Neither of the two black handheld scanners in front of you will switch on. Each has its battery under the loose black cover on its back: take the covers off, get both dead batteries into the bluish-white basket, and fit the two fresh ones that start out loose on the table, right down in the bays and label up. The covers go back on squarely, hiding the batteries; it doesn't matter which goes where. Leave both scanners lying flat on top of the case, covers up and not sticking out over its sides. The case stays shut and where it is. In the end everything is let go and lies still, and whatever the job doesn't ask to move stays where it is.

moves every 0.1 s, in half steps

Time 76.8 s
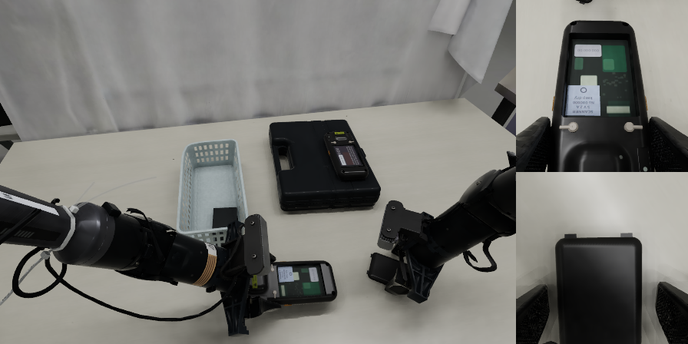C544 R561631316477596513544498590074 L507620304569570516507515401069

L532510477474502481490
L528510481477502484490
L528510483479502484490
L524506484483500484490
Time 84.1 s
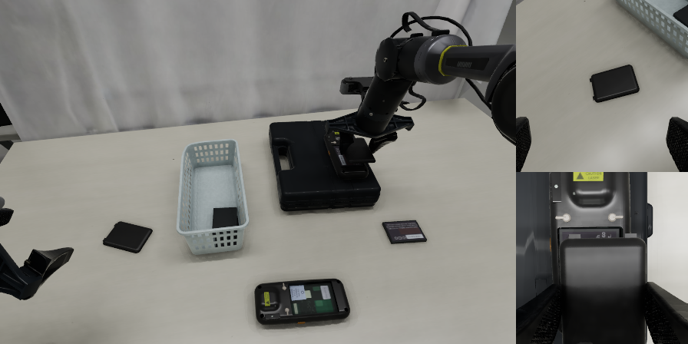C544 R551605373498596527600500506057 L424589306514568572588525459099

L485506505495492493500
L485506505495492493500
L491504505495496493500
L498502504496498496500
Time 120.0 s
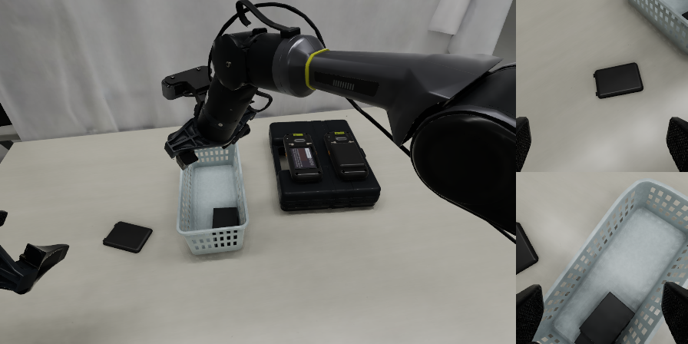C544 R472590350462587530570506571083 L422590307514569571590521462099

R432526479505476507500
R430522479505476509500
R429518481507478509500
R427514483509478511500
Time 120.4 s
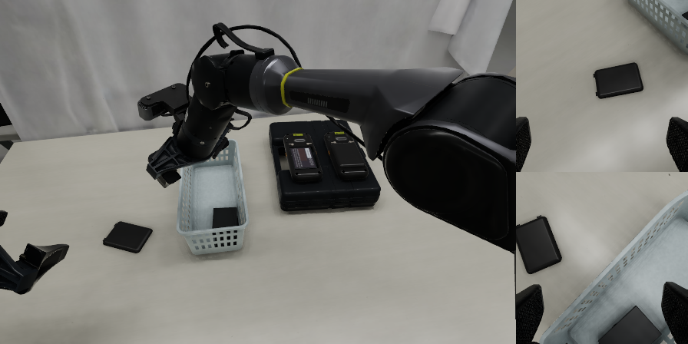C544 R463595345457587526560506580083 L422590307514569571590521462099

R427514483509478511500
R427516483509478511500
R429520483509480509500
R431522483509480509500
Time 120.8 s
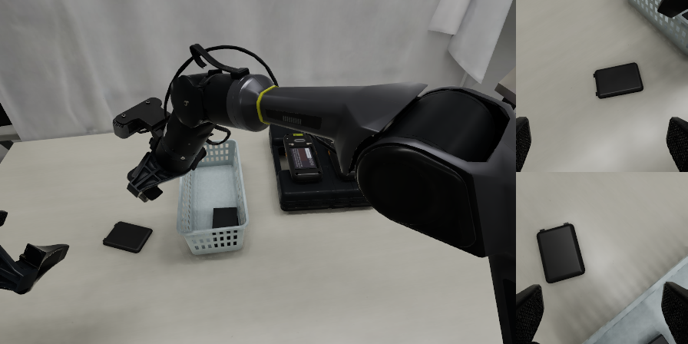C544 R454599341452585523550504587083 L422590307514569571590521462099

R433526486509482509500
R435530486507482509500
R439534488507484509500
R441538488507484509500
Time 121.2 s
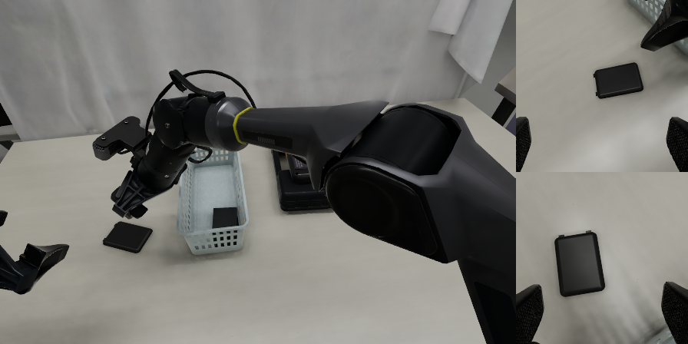C544 R446605338449583520540502592083 L422590307514569571590521462099

R445540489507484509500
R449540491505486507500
R460526496505492507500
R466524501503494506500
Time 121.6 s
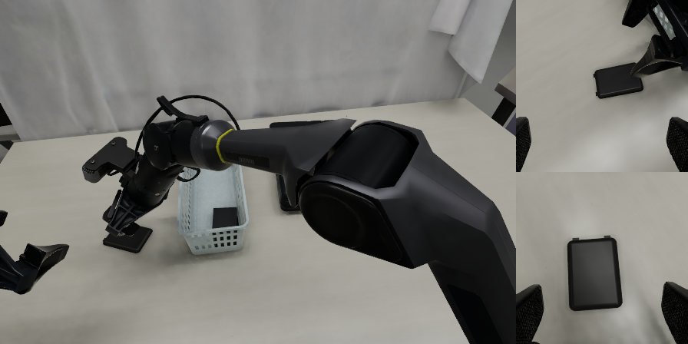C544 R440612335447583517533501594083 L422590307514569571590521462099

R468522501503494506500
R470522501503494506500
R474520502503496506500
R474516502503498506500
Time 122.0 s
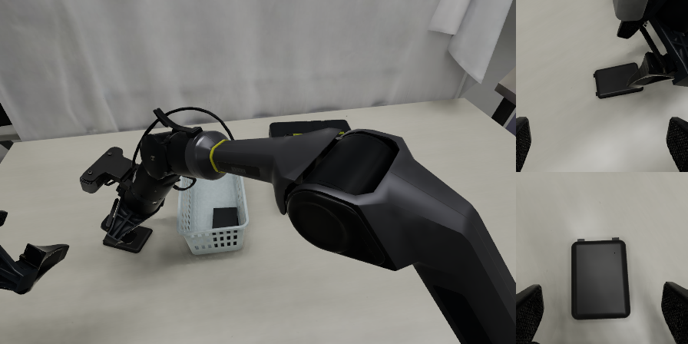C544 R438616334446583516529501596083 L422590307514569571590521462099

R476512504503498506500
R478510504503498506500
R478510504503498506500
R478510504503498506500
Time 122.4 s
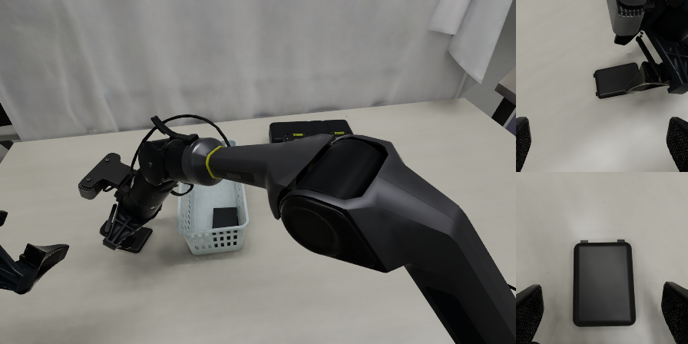C544 R436619334446583515528500596083 L422590307514569571590521462099

R480506504504500504500
R484502504
R485498507503500506500
R489498509503500506500
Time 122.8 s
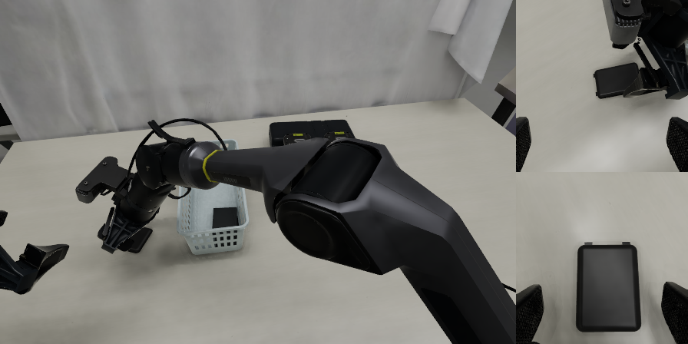C544 R435620333445582515527500596083 L422590307514569571590521462099

R489498509
R489498507
R491500505
R494498503
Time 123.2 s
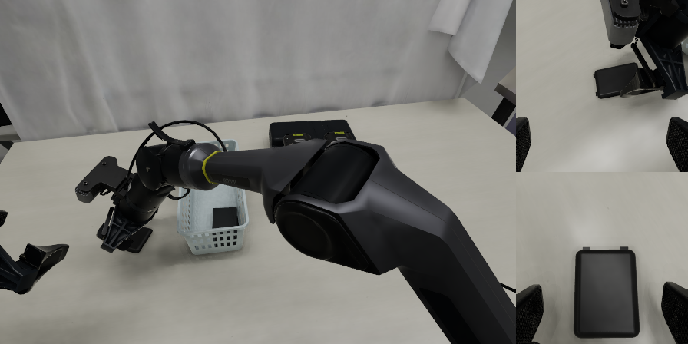C544 R434620334444581516527499596083 L422590307514569571590521462099

R496498502
hold
hold
hold
R500514504500502500491
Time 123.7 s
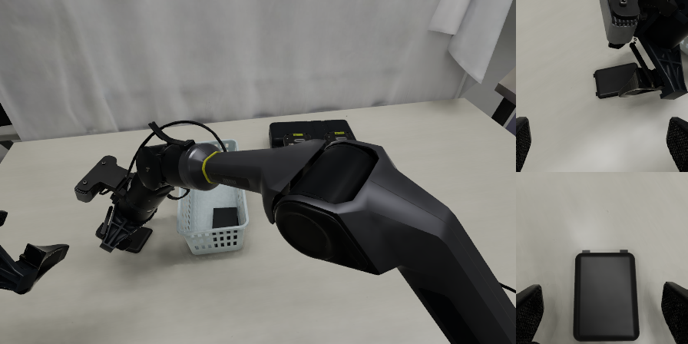C544 R434620334443581516527499596081 L422590307514569571590521462099

R499528510500502500491
R499526508500502498495
R497528506
R498526504
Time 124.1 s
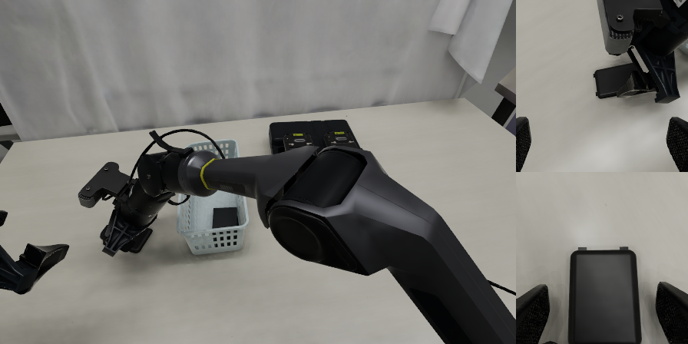C544 R433624335444581517527499596074 L422590307514569571590521462099

R497524506
R498524504
R498514502
R500512502
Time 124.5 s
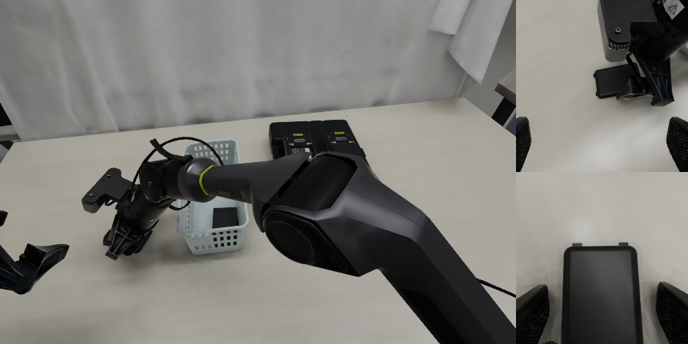C544 R433628335444581517528499596074 L422590307514569571590521462099

R500512502
R500516500
R500518500
R500512500
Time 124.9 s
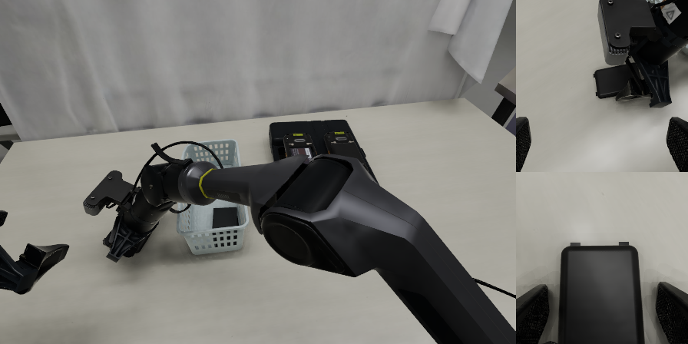C544 R433630335444581517528499596074 L422590307514569571590521462099

R502508498
R502504498
hold
hold
R502504498
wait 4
R502502498498500500477
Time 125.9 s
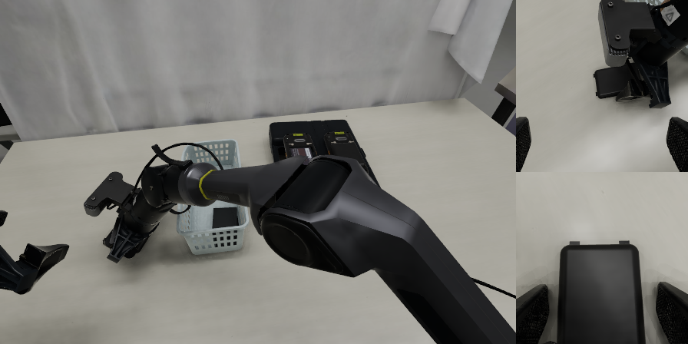C544 R433630335444581517528499596069 L422590307514569571590521462099

R502502498498500500477
R502502498498500500489
hold
hold
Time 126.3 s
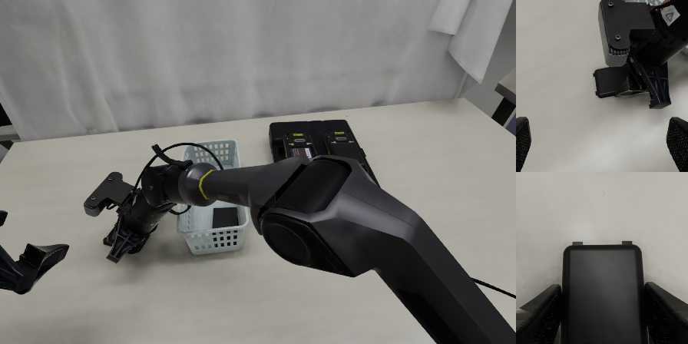C544 R432630335444581517528499596056 L422590307514569571590521462099

hold
R502502500500500500506
hold
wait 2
R506468503
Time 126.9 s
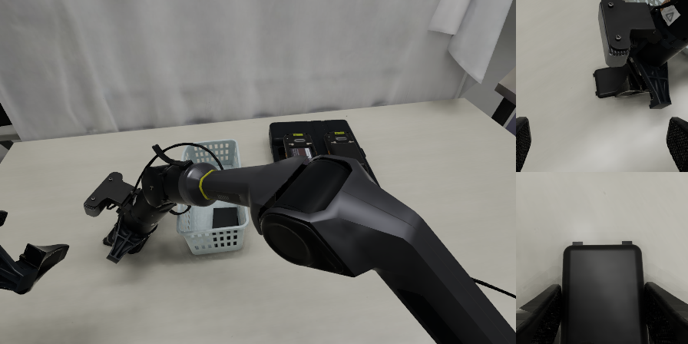C544 R433630335443581517527499596056 L422590307514569571590521462099

R510434505502504500500
R519392510506508505500
R525356516509514509500
R538346524511520511500
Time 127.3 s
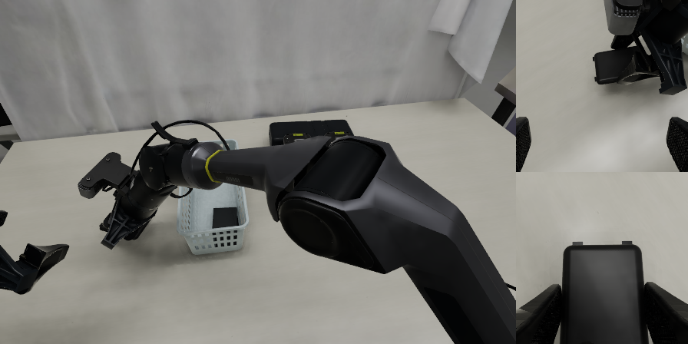C544 R435619335443580519531499595056 L422590307514569571590521462099

R548350527511524513500
R563386530507526509500
R573414535504530504500
R571446537502528502500
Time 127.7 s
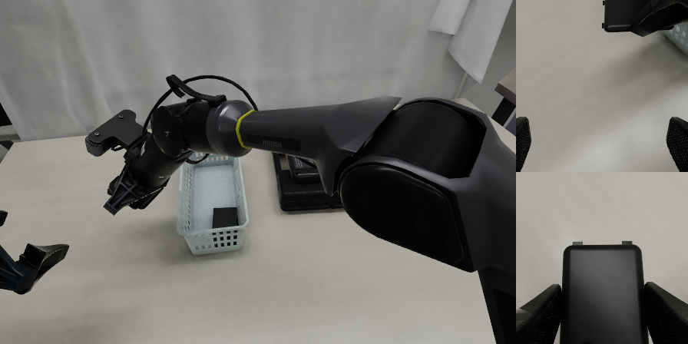C544 R445599339444577530546498589056 L422590307514569571590521462099

R565464534502528500500
R561476532500526500500
R559482532500524500500
R559482536502524500500
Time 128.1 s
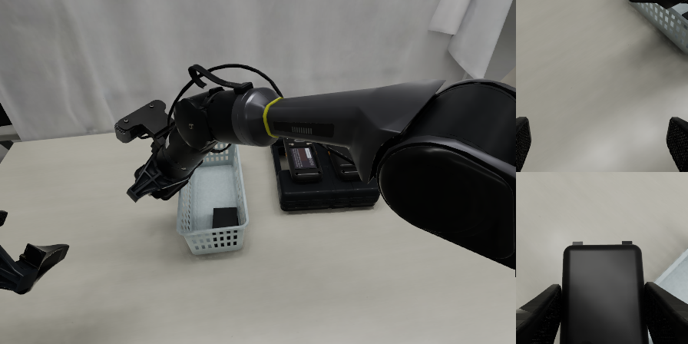C544 R456598343451579536558499582056 L422590307514569571590521462099

R559482536502524500500
R559482536504524502500
R559482536504524502500
R559482536504526502500
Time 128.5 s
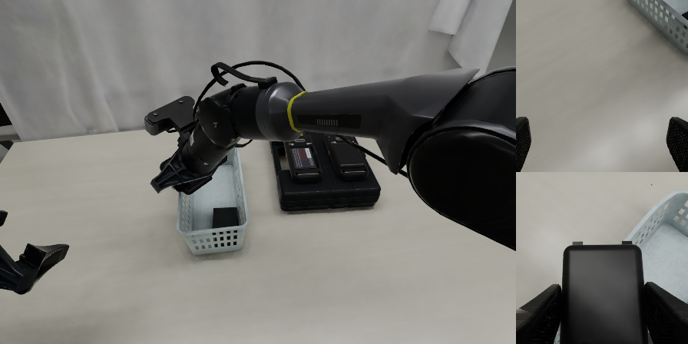C544 R467598347457581540568500573056 L422590307514569571590521462099

R557482536504526502500
R557482534504524502500
R559484534504524502500
R559484536506524503500
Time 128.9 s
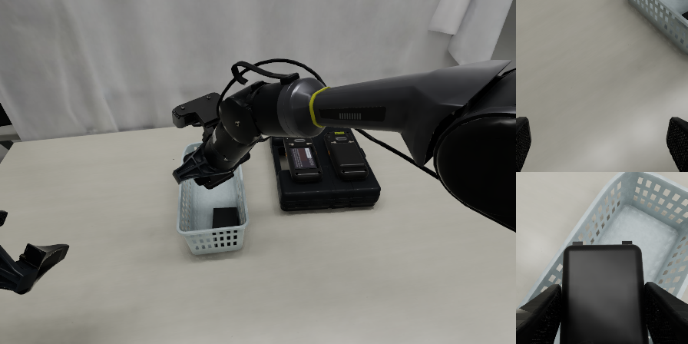C544 R477599351464582545578500563056 L422590307514569571590521462099

R559484536506524503500
R559482536506524503500
R559482534506524503500
R559484534506524505500
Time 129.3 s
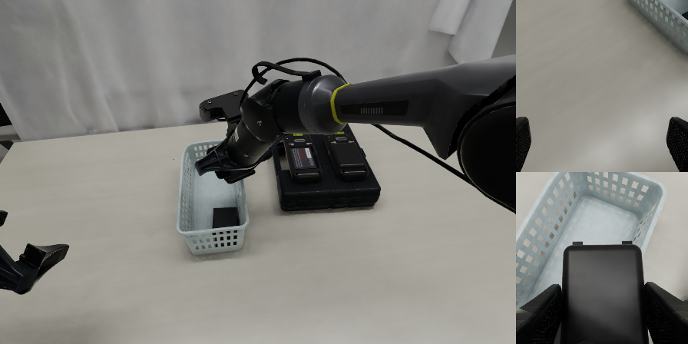C544 R487600355471582549586500551056 L422590307514569571590521462099

R559484534506524505500
R559484536508524505500
R559484536508524503500
R559484536508524503500
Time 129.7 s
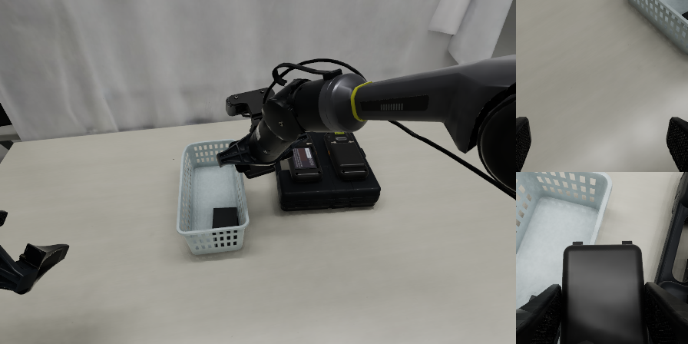C544 R498600359478582553592500539056 L422590307514569571590521462099

R557486534508524503500
R557490534506524503500
R557494534506524503500
R559498534506524503500
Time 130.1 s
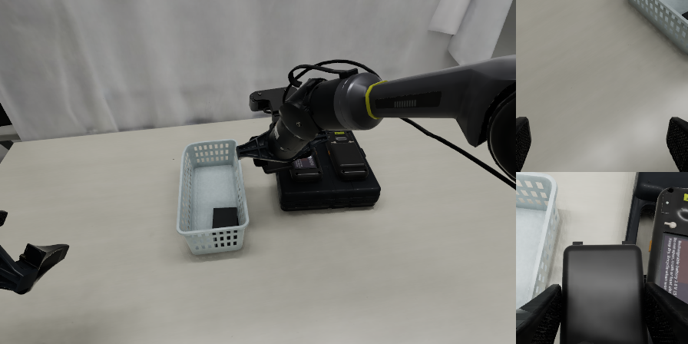C544 R508602363485582556597500525056 L422590307514569571590521462099

R555500531506522503500
R538496524506514503500
R532498523504512500500
R528500521504510500500
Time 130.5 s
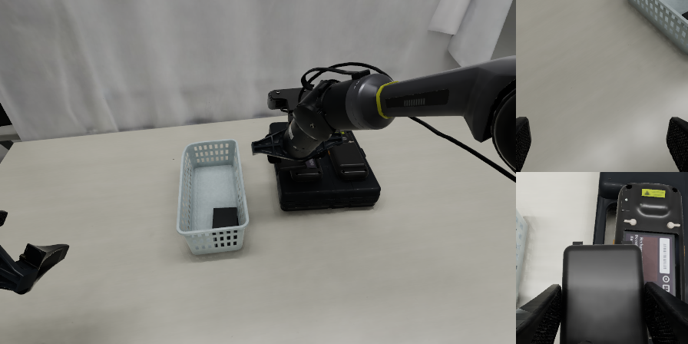C544 R515603366490582557599501516056 L422590307514569571590521462099

R528500521504510500500
R524502518502508500500
R518504518502506500500
R517502516502506500500
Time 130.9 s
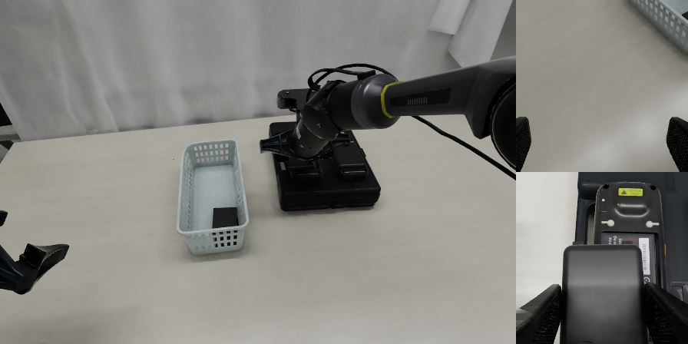C544 R519604368493582557599501511056 L422590307514569571590521462099

R515502515504506500500
R515500515504506500500
R515502515504504498500
R511500513
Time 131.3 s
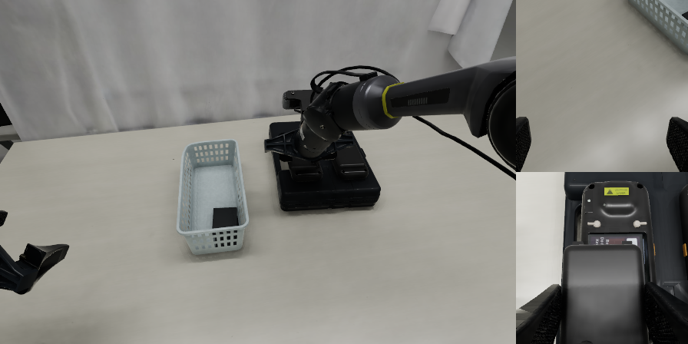C544 R521605369495582557600501507056 L422590307514569571590521462099

R505498511
R501496510
R501494510
R501494510
R501494510
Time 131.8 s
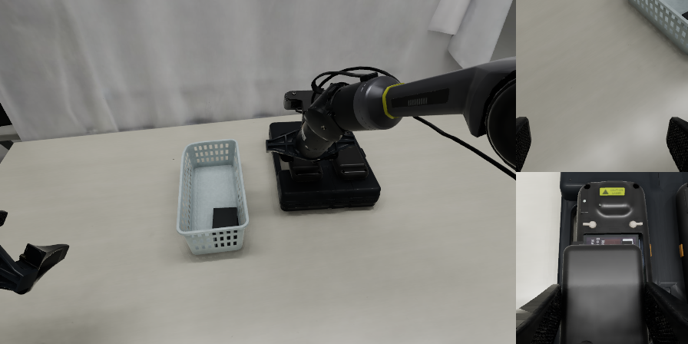C544 R522605369496582557600500507056 L422590307514569571590521462099

R499494508
R497494506
R497496506
R498496504
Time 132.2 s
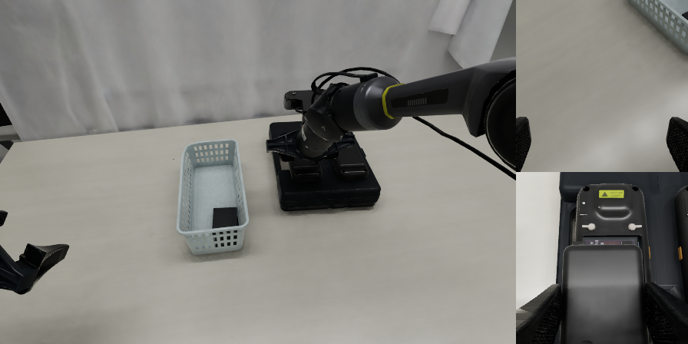C544 R522605369496581558600500508056 L422590307514569571590521462099

R498496504
R498496504
R498496502
hold
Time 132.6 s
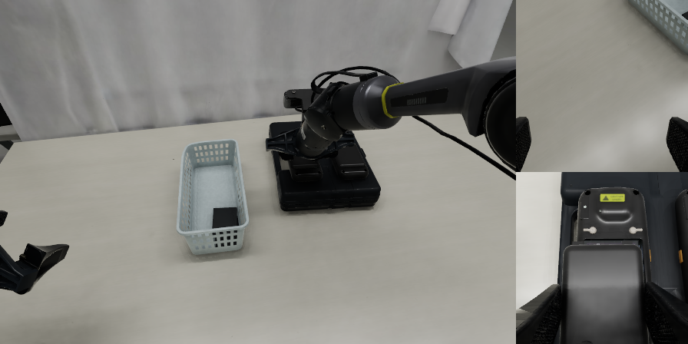C544 R522605370495581558600500508056 L422590307514569571590521462099

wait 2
R503506506
R507512513
R509512513
R509512513
R509510513
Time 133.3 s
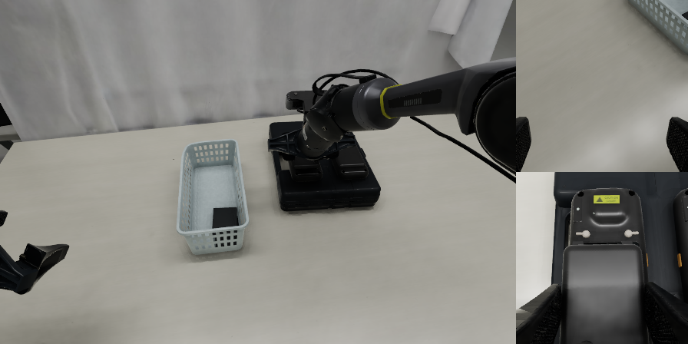C544 R523607372496581558600501507056 L422590307514569571590521462099

R507510513
R505508511
R503508506
R501508506
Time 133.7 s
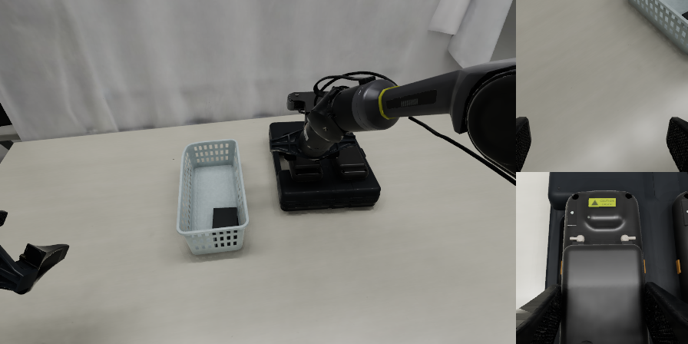C544 R524608373496581558600500507056 L422590307514569571590521462099

R502508504
R502506504
R502504502
hold
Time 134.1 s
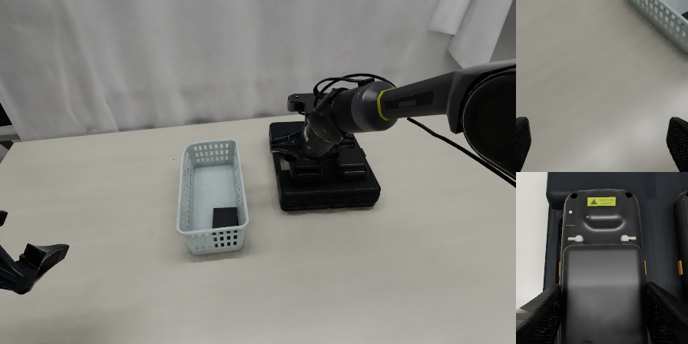C544 R524609374495581558600501507056 L422590307514569571590521462099

hold
hold
R500502500500500500525
R500502500500500500525
R500502500500500500514
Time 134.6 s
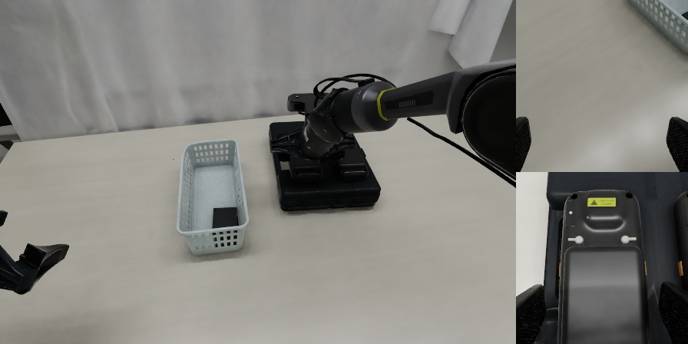C544 R524609374495581558600501507079 L422590307514569571590521462099

hold
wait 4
R500476498
R498450496
R500430474504498502520
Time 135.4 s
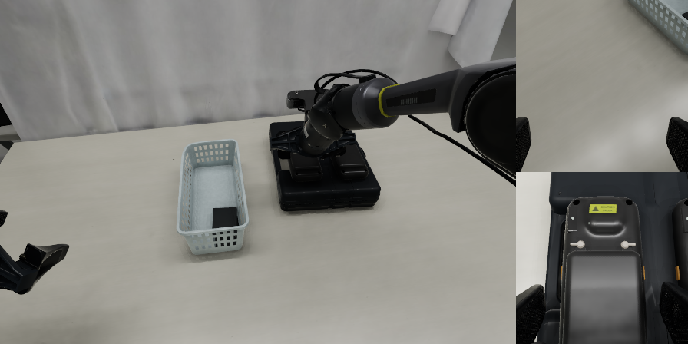C544 R524608374495581559600500508080 L422590307514569571590521462099

R503418450508498505520
R505420428509496507510
R506430414511494507500
R500456432508494505500
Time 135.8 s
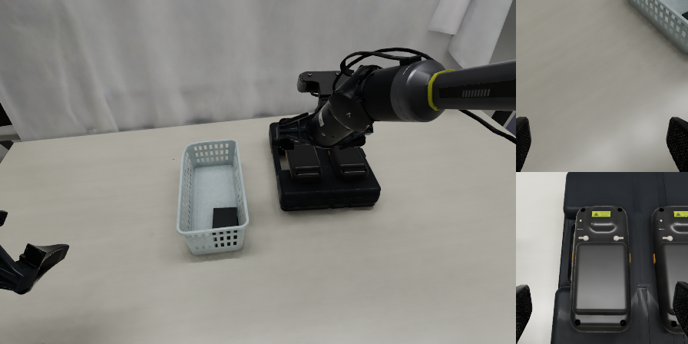C544 R525593365491576564599503510099 L422590307514569571590521462099

R496476453506496503500
R497490470
R496496476502498502500
R496496484
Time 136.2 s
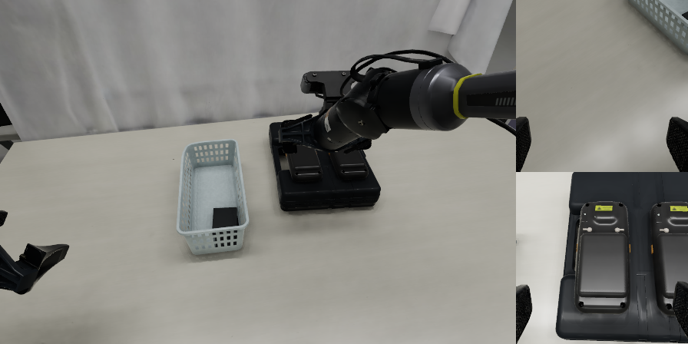C544 R526591361490575565599503511099 L422590307514569571590521462099

R495498487
R495498489
R495498491
R495498491
R495498491
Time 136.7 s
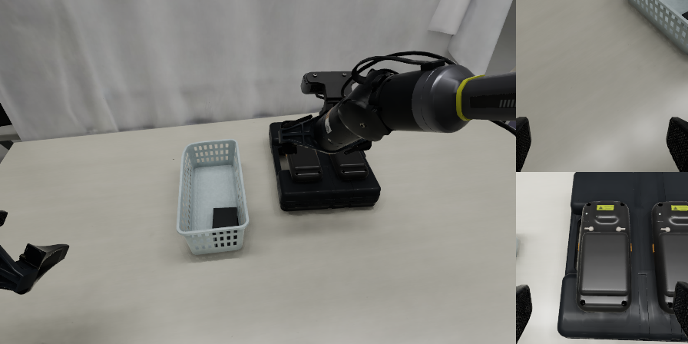C544 R525590360490575566599504511099 L422590307514569571590521462099

R497498494
R498500496
hold
hold
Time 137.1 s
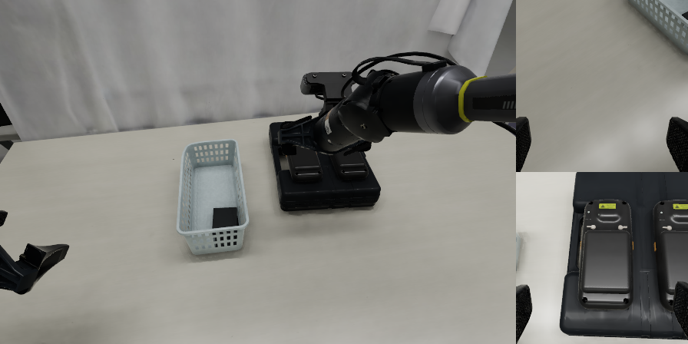C544 R525590359489575566599504511099 L422590307514569571590521462099

hold
hold
hold
hold
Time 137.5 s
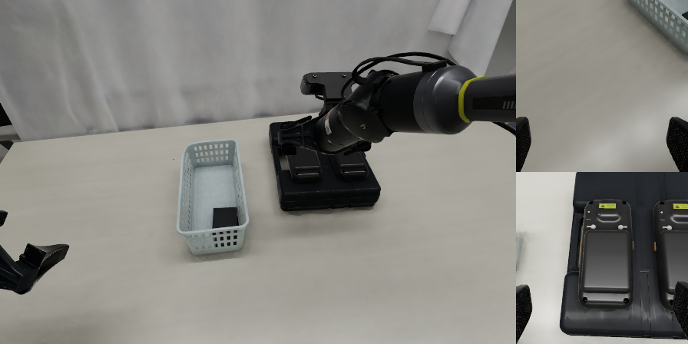C544 R525590359489575566599504511099 L422590307514569571590521462099

hold
hold
hold
hold
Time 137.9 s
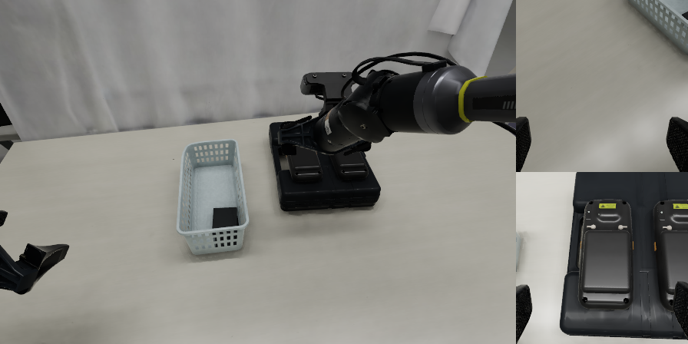C544 R525590359489575566599504511099 L422590307514569571590521462099

hold
hold
hold
hold
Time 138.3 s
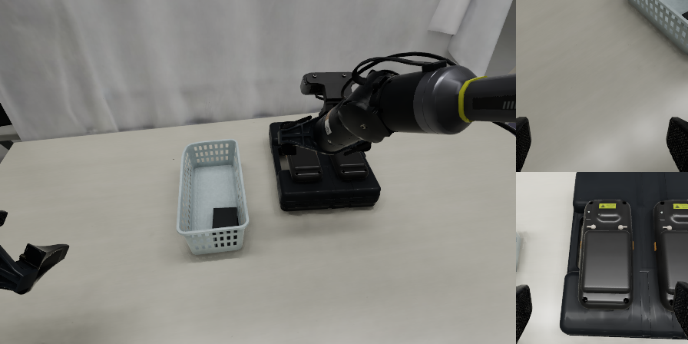C544 R525590359489575566599504511099 L422590307514569571590521462099

done
